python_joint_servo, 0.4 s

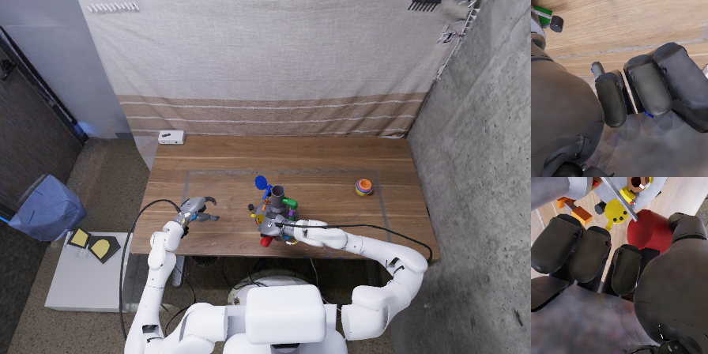R joints -13 -57 -59 -148 -45 4 53, 376 31 210, 27 -6 -96, -61 -78 -12, 39, tips -52 -141 233, -51 -188 234, -22 -142 136, 2 -144 130, 17 -149 127. L joints 79 46 -23 -127 17 6 -35, 479 273 210, 7 -45 -89, 96 26 -5, 58, tips -79 136 216, -78 204 217, -40 150 120, -16 154 117, 1 158 112. Camera -108 40 1402, 54 1 -84, -1 -100 -2
right.servo_j([-0.226, -0.994, -1.032, -2.581, -0.793, 0.075, 0.919])
right.gripper.move(0.039)
right.move_thumb(-0.052, -0.141, 0.233)
right.move_index(-0.051, -0.188, 0.234)
right.move_middle(-0.022, -0.142, 0.136)
right.move_ring(0.002, -0.144, 0.130)
right.move_little(0.017, -0.149, 0.127)
left.servo_j([1.374, 0.801, -0.410, -2.216, 0.291, 0.111, -0.605])
left.gripper.move(0.058)
left.move_thumb(-0.079, 0.136, 0.216)
left.move_index(-0.078, 0.204, 0.217)
left.move_middle(-0.040, 0.150, 0.120)
left.move_ring(-0.016, 0.154, 0.117)
left.move_little(0.001, 0.158, 0.112)

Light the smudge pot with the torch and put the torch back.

right.servo_j([-0.299, -1.126, -0.996, -2.764, -0.859, -0.053, 1.027])
right.gripper.move(0.000)
left.gripper.move(0.060)
left.move_thumb(-0.079, 0.137, 0.216)
left.move_index(-0.078, 0.203, 0.217)
